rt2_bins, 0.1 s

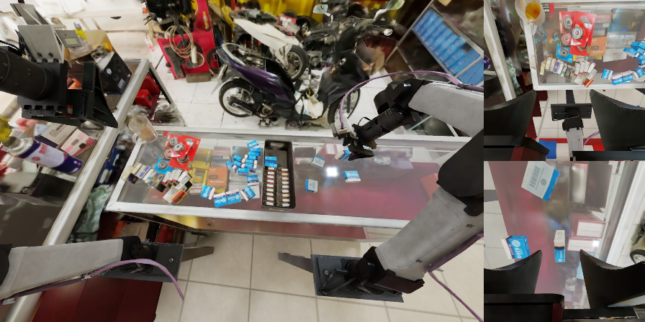R 385 -358 50, -2 37 -93, 100 5 0, 62. L 274 353 300, 47 -2 -88, -1 -100 1, 87. Camera 53 5 550, 47 5 -88, 6 -100 -2

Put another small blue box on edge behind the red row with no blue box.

0 128 128 128 128 128 128 73 128 128 128 128 128 128 0
